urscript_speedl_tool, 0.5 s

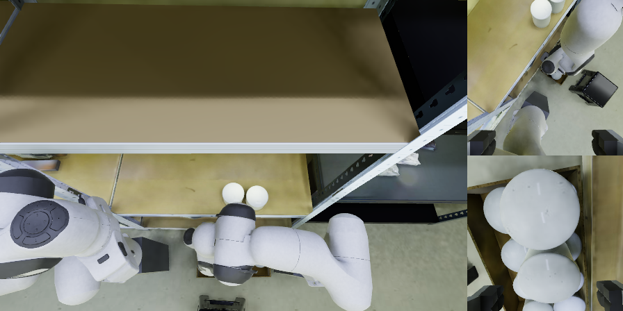R -75 1344 100, 34 94 -4, 12 0 99, 77. L -271 650 61, 2 100 2, 58 0 -82, 78. Camera 1092, 1 91 41, 100 -1 0

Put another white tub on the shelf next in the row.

speedl(in_tool([0.001, -0.001, 0.001, 0.01, 0.00, 0.00]), a=5) # right
rq_move(44) # right
speedl(in_tool([0.000, 0.000, 0.000, 0.00, 0.00, 0.00]), a=5) # left
rq_move(0) # left
